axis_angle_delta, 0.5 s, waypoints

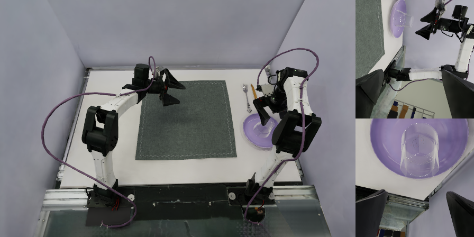R 318 -423 146, -2 1 -100, 37 -93 -2, 92. L 409 5 210, 15 -95 -28, 14 -26 96, 91. Camera -156 27 953, 51 -2 -86, -2 -100 1

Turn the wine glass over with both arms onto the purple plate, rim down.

right position: -0.4 0.1 0.6; rotation: -0.99 -0.15 -0.01 0.1
left position: 0.0 0.0 0.0; rotation: 0.94 0.33 0.03 0.1
